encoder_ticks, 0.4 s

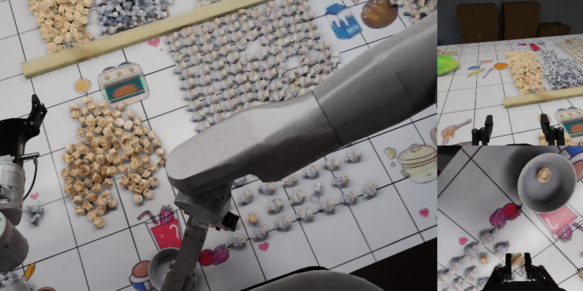R joints 85 21 -114 -111 6 40 59, 272 -43 68, 0 -1 -100, 67 74 0, 19. L joints 0 12 2 -102 -11 28 -5, 563 210 155, 95 -18 -27, -18 -98 1, 70. Camera 110 7 877, 34 -13 -93, -36 -93 0
3016,2291,753,791,2113,2506,2721,19,2043,2181,2074,885,1921,2365,1987,70

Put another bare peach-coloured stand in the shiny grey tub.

2974,2169,782,836,2129,2588,2720,0,2043,2181,2074,885,1921,2365,1987,70
